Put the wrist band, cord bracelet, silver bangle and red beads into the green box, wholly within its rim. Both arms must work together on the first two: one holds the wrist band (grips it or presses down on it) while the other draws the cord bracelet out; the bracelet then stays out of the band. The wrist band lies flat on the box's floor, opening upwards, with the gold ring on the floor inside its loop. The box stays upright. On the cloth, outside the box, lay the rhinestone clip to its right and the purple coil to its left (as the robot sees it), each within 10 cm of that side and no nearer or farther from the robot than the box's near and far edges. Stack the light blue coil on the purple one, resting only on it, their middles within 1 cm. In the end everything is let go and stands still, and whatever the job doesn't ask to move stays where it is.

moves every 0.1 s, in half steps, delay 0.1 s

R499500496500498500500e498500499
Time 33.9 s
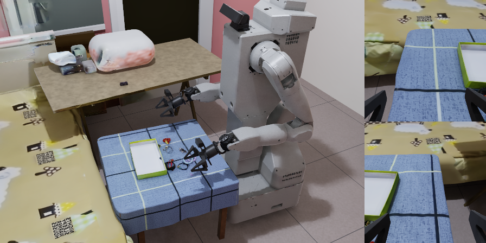C534 R465789700412537468466501594089e616779749 L507791585413538468466499594089e654779644

R500504487504492501500e493502502 L503504499
R497506471506484500500e486506504 L503504499
R495506460508478501500e476510502
R497508448512470502500e468512506
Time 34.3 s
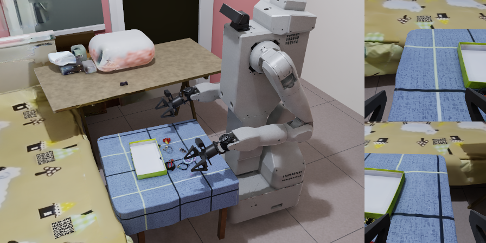C534 R465789694416537461457498590089e613780749 L507791585413538468466499594089e654779644

R500514441515466501500e462514506
R503520439518462498500e455514507
R506524441520458497500e450516508
R509528446523458495500e446514508
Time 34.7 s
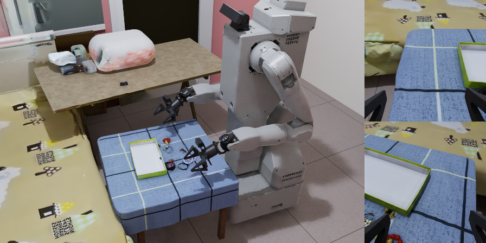C534 R467792683428543445436490576089e607783750 L507791585413538468466499594089e654779644

R512536453524458494500e444514508
R516540461527458490500e442514507
R518542474528460487500e440512506
R516540485528464487500e440510508
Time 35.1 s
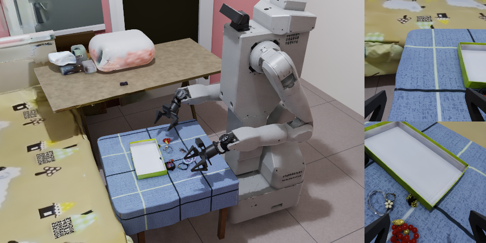C534 R472801673455560434412485546089e595785751 L507791585413538468466499594089e654779644

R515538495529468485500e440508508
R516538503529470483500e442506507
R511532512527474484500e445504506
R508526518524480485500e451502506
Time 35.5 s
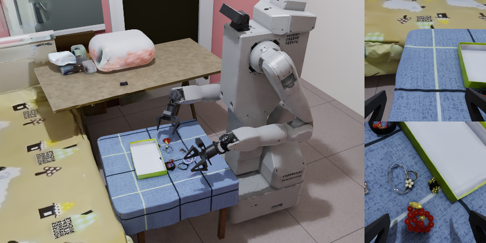C534 R476807672476575438404489524089e585787752 L507791585413538468466499594089e654779644

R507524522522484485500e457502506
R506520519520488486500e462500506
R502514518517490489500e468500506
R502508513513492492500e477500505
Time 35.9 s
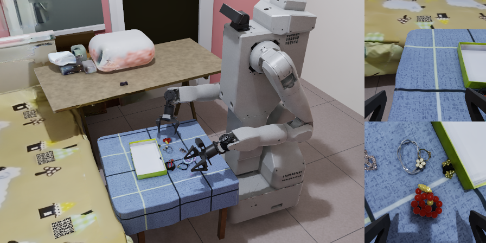C534 R479811676493586449401499511089e577787753 L507791585413538468466499594089e654779644

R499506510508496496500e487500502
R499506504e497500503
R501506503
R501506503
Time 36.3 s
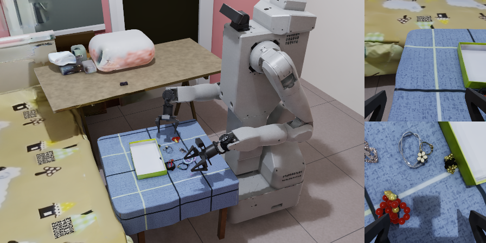C534 R478811677495587452400500510089e574787753 L507791585413538468466499594089e654779644

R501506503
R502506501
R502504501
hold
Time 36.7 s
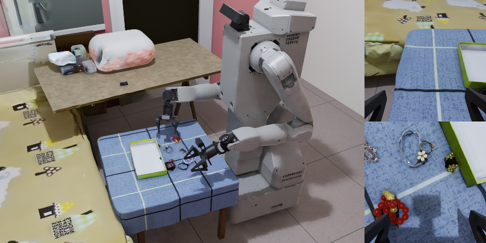C534 R479812677495588452400500510089e574787754 L507791585413538468466499594089e654779644

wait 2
R524502504506490500500
R548502509513482500500
R555504513515478501476
R546504514513480500476
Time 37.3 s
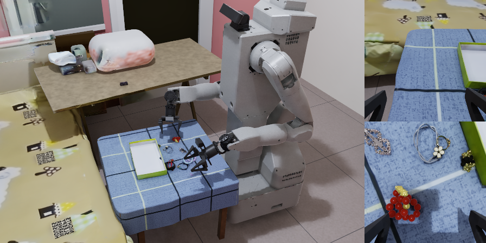C534 R485813678499590457400500501083e574786758 L507791585413538468466499594089e654779644

R531506509508486501489
R521508505506492500500e492490535
R515508501e491492526
R504510501
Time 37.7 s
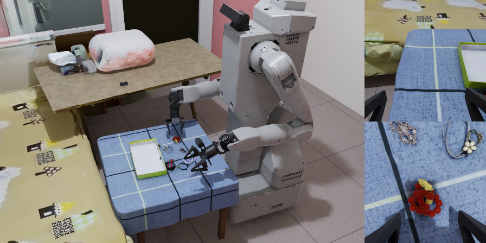C534 R493815678505593462400502491064e574784764 L507791585413538468466499594089e654779644

R495504502
hold
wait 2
R499512496
R503524492
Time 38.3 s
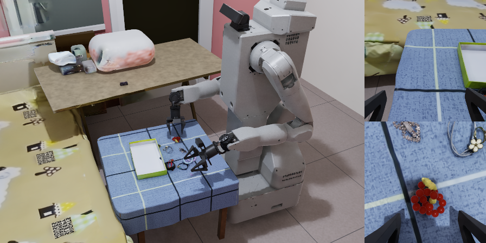C534 R492815679503593463400500491064e573784766 L507791585413538468466499594089e654779644

R506530489
R508530488
R508526488
R503520491
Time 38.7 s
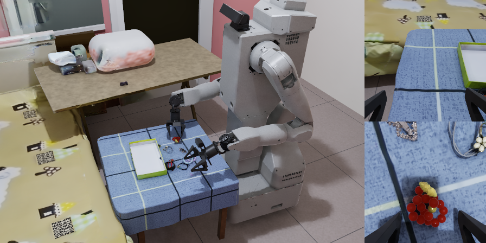C534 R492820677503593463400500492064e575784764 L507791585413538468466499594089e654779644

R503514492
R502510494
R501506496498500499495
R501504496498500499495
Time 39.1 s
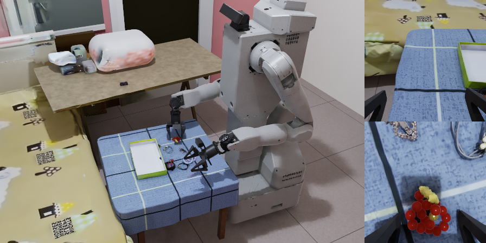C534 R492822677503593463400500492064e575785763 L507791585413538468466499594089e654779644

R501504496500500500490
R501504498500500500490
R501504498499500502490
R498504499499502502490
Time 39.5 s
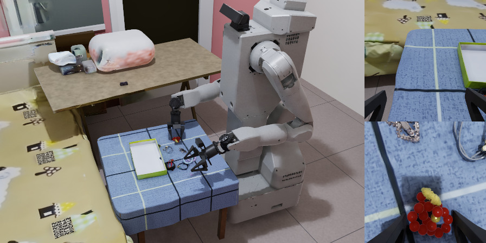C534 R492822676504592462400501492050e575785763 L507791585413538468466499594089e654779644

R498504499499502502490e496498505
R497504501502500501490e494498506
R499504502502500501495
R503504499500500500495
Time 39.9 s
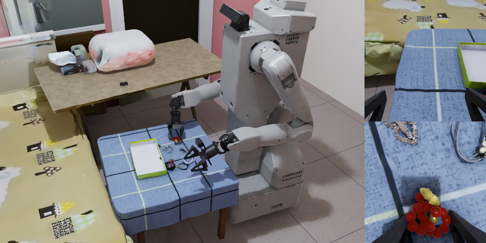C534 R492822676503592461400500492046e576785763 L507791585413538468466499594089e654779644

R502502501500500500495
R501504503500500500505
R501504503
hold
R501504503
hold
R501504503
R501504503
R501504503
hold
R501504503
hold
R501504503
R499472502
R497440501
R477420488500502500500
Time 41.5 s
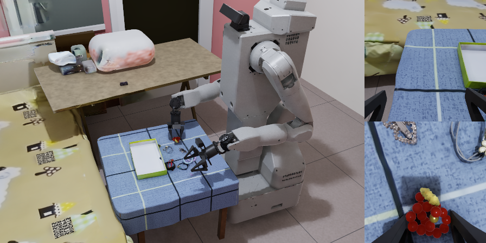C534 R493821676503592462400500493046e574785762 L507791585413538468466499594089e654779644

R447414477
R421440465499502502500
R414468461499502502500
R413486458500504500500
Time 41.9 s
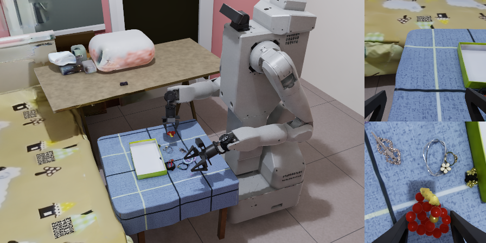C534 R482809671501593462400499494046e562785759 L507791585413538468466499594089e654779644

R417486451
R422488451497502497500e421492453
R419486454e422488455
R417486460497504501500
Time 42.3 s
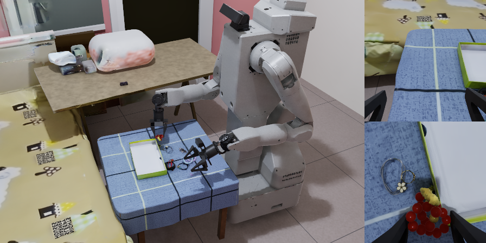C534 R464809662502593463400501496046e546784748 L507791585413538468466499594089e654779644

R419486460
R431490456498502499500
R431492461
R443506465
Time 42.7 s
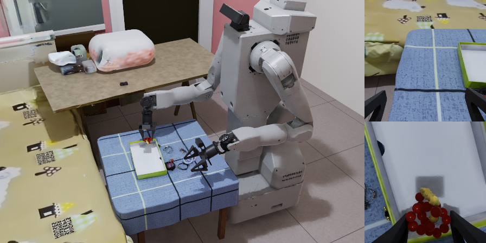C534 R451810656500593463400500499046e536782740 L507791585413538468466499594089e654779644

R451518470498502499500
R473530480
R490538486
R500532494
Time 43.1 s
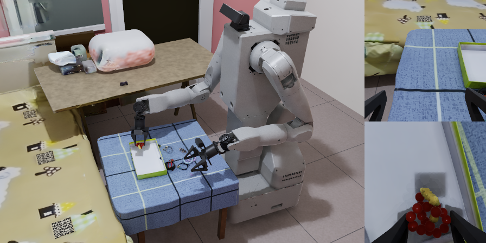C534 R441815651499593463400499500046e531780732 L507791585413538468466499594089e654779644

R503524499
R504514499
R503508499
R503500497498500499514
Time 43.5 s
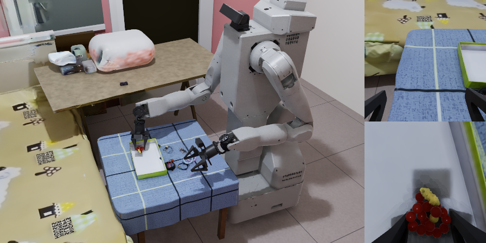C534 R441821651499593463400499501046e532780731 L507791585413538468466499594089e654779644

R503494499498500499512
R503494499499500497507
R502496501
R503494499
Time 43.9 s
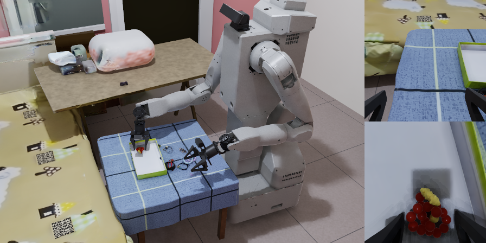C534 R441822651499593463400499501057e532781730 L507791585413538468466499594089e654779644

R503492499
R501494498
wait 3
R500488500
R498476499
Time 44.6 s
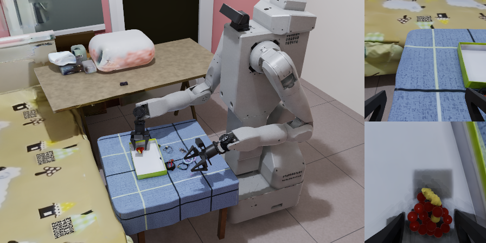C534 R442821651501593463400501501057e532780730 L507791585413538468466499594089e654779644

R496462501
R494456500
R509450505499498502500
R526448509499496502500
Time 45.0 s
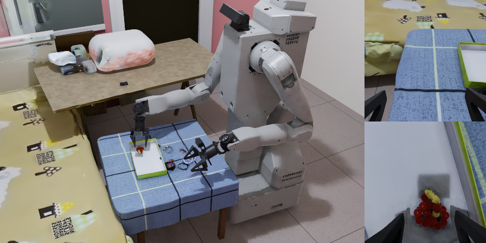C534 R443814650501592461400501501057e531780731 L507791585413538468466499594089e654779644

R551468512499492502500
R569494516499490502500
R589510519500490500495
R594514521499490497495
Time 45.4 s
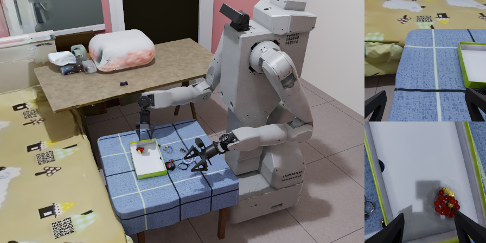C534 R454806652502591459400499495055e536782739 L507791585413538468466499594089e654779644

R599510520499490497490e555512560
R597506520498490499490e554508562
R599510520499490502490
R600518518500492500490
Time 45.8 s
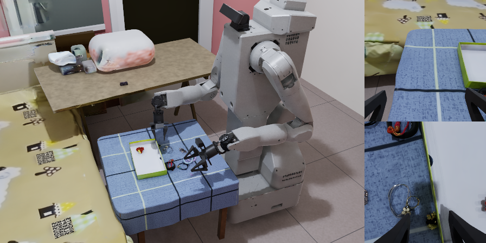C534 R474807655505591458401500488040e547785748 L507791585413538468466499594089e654779644

R580530509501492498490
R552540502500494500490
R520538497499498502492
R508530494
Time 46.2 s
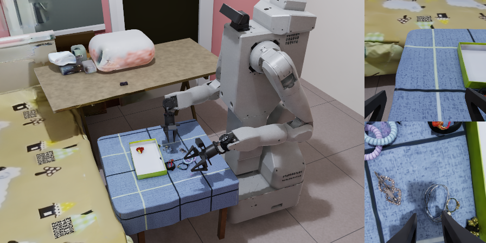C534 R486812655507590458401500484026e556786752 L507791585413538468466499594089e654779644

R503522492
R503516492
R500508494
R501504496
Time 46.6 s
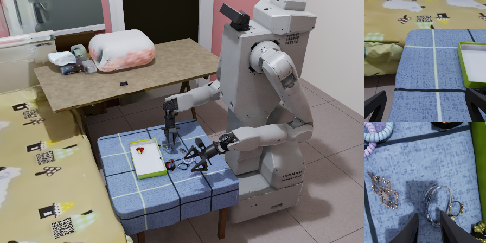C534 R486816655507590458401500484024e558786752 L507791585413538468466499594089e654779644

hold
hold
R505512493
R508524490
R513530488
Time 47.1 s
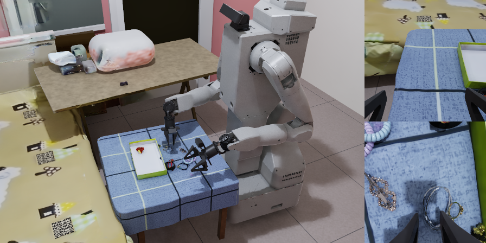C534 R485817654506590458401499484024e559786751 L507791585413538468466499594089e654779644

R513528488
R506522489
R501516492
R502512494
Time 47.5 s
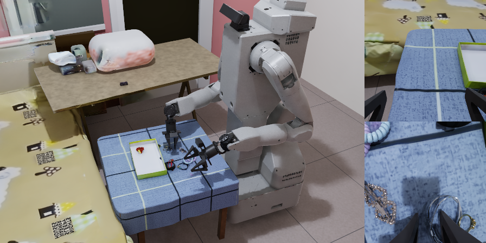C534 R487822652507590458401500484024e561787749 L507791585413538468466499594089e654779644

R502510494
R503506497500498500476
R503506499500498500476
R498506499502500501491
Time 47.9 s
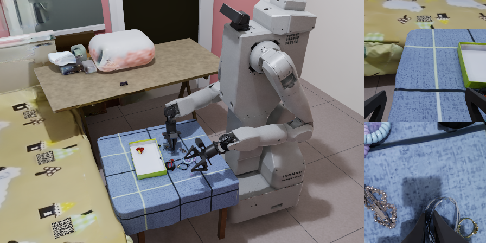C534 R488822651508590457401501483006e561787749 L507791585413538468466499594089e654779644

R498506499
R498506499
R500506500
R497506501
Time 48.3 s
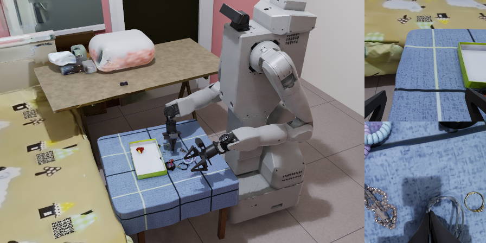C534 R488822651508590458401501483002e561787749 L507791585413538468466499594089e654779644

R498504499
R498504499
R497504501
R497504501
R497504501
R497504501
R500504500
R497504501
R498504499
R498504499
R500504500
R500504500
R506502502
R514498503
R511466500
R507436498
R473422482
R432422470
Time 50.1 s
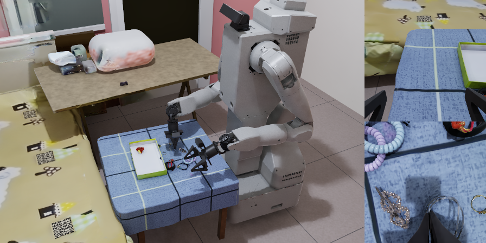C534 R490815649509591459402502483002e557787747 L507791585413538468466499594089e654779644

R408436459
R408450454
R417470451
R428482453
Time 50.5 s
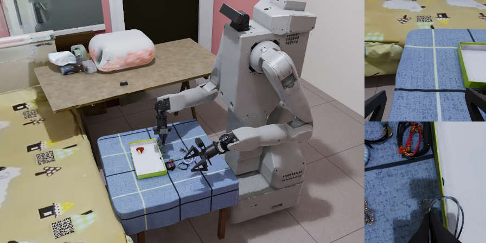C534 R473808644506591459401500485002e544784740 L507791585413538468466499594089e654779644

R443508463
R458528470
R481542483
R496544492
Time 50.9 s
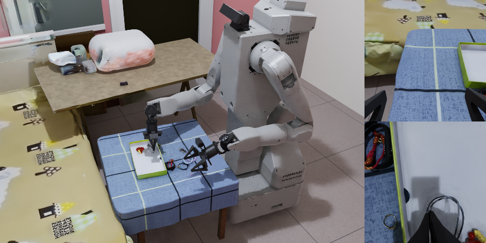C534 R461813637506591459401499484002e537782732 L507791585413538468466499594089e654779644

R503532499
R504524499
R504512499e499500508
R503506497e497500508
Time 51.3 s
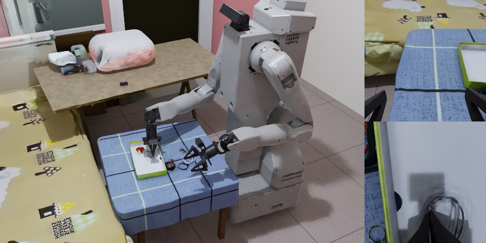C534 R461820636507591459401500484002e538783730 L507791585413538468466499594089e654779644

R502500501498498499514
R499496504498500499514
R499492504498500499511
R499492504
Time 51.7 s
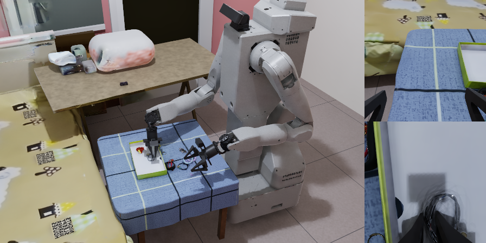C534 R462821635507591458401500483014e538783730 L507791585413538468466499594089e654779644

R499492502
R499492502
R501494503
R499496502
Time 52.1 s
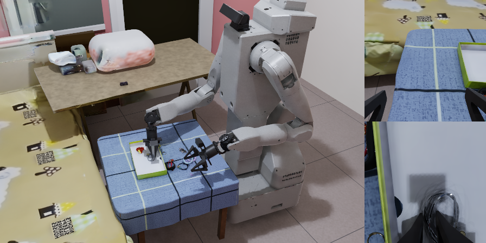C534 R461821635507590458401500484014e538783730 L507791585413538468466499594089e654779644

hold
hold
hold
R500486500 L497504509492514497500
R498474499 L492508516484526492500
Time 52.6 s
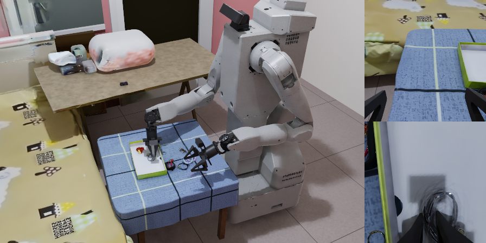C534 R462821636507590458401500483014e538783730 L507791585413538469467500594089e655779642

R496462501 L493510514478534490500
R494456498 L493512513478534490500
R510452508497496501500 L493512514478532490500
R527452518494490500500 L492512516478532490500
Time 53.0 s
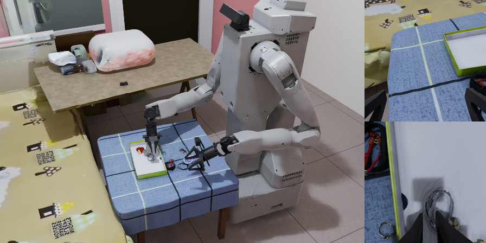C534 R462813636508590457401501483014e537783732 L506793589410541484489514598089e659777626

R559474536488486498516 L490508516480534491460
R586502550487482495516 L489508513478534490460
R608524562488480492508e562510601 L490508511476534489466
R613528564488480492500e564502608 L488508515478536490487
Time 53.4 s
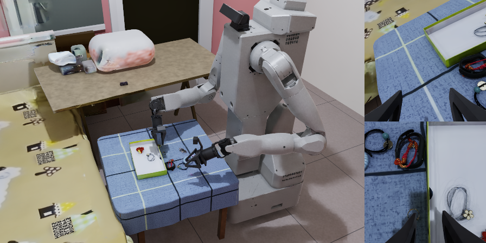C534 R474806642515585450404500472029e543784742 L504796594411546500514527595047e660774608

R597524567489482496500 L487508512477536492500
R591520560488484498500 L488508511476536491500
R576522536491488497500 L489508513476538491500
R563526520495492496500e533492546 L487506512476538491500
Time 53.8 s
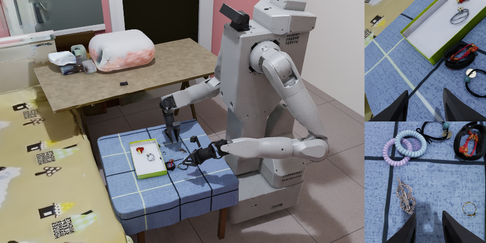C534 R493811654524580445409500460029e554784758 L502798599417553516540538583039e657770590

R536522500e511494527 L489502500483522494500
R516520497 L492496493492506499500
R502516494 L496496494
R505514491
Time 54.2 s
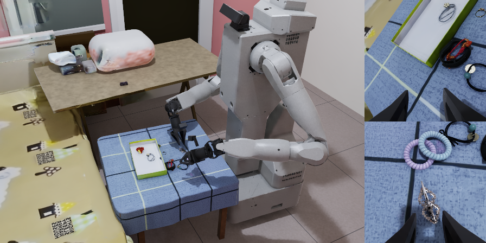C534 R500814654527578444410500457029e559784763 L500798599420557521551545573039e652767579

R503510492 L501504503
R502504494 L501504503
R502500494
R502500494
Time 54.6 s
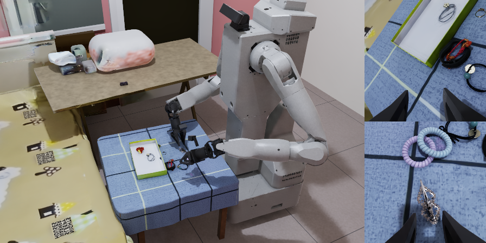C534 R500816654527579445410500457029e559784763 L500798599421557521551545573039e652767579

R502500494
R502502494
R501500496
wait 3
R504510495
R510518491
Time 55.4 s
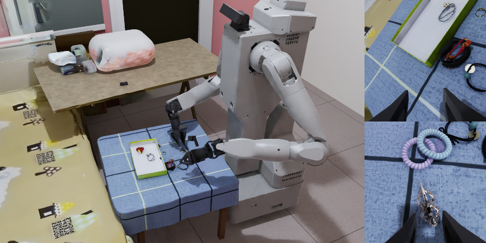C534 R500816653526579444410500457029e559784762 L500798599421557521551545573039e652767579

R515522488
R515522488
R508518490
R505514491
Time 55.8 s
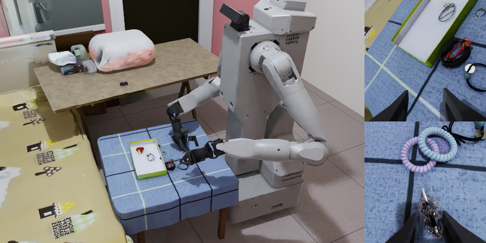C534 R502820651526579444410500457029e561784761 L500798599421557521551545573039e652767579

R505508493
R504506495
R501504496500498500471
R501504498500498500470
